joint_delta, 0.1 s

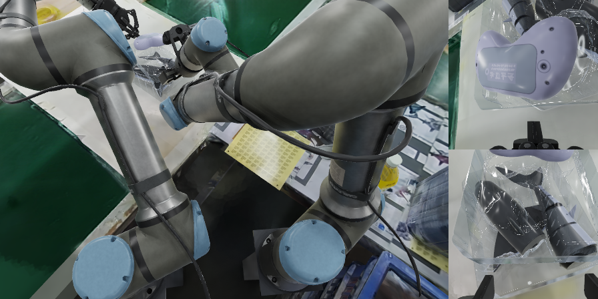R joints -53 -111 -119 -9 93 7, 573 76 88, 40 34 -85, 52 -85 -9, 88. L joints -68 -151 -41 -109 56 182, 779 211 64, -21 -67 -71, -53 69 -49, 0. Camera -39 -5 776, 44 -6 -90, -8 -100 3

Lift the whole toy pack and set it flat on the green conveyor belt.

R495495504504509493500 L500507487507500499500
